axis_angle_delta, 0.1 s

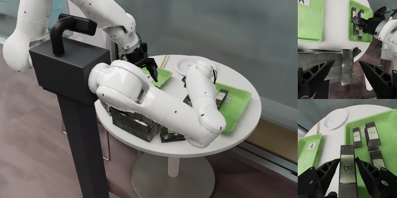R 541 -230 115, 57 25 -78, -1 -95 -31, 41. L 319 -98 267, 19 -32 -93, -2 -95 32, 65. Camera -537 -608 922, 69 41 -60, 50 -86 -1

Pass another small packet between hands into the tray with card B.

right position: 0.4 -1.6 -2.4; rotation: -1.00 0.02 0.04 11.3; gripper: 2.6
left position: -1.8 -1.3 0.6; rotation: 0.99 -0.09 -0.08 11.8; gripper: 6.6
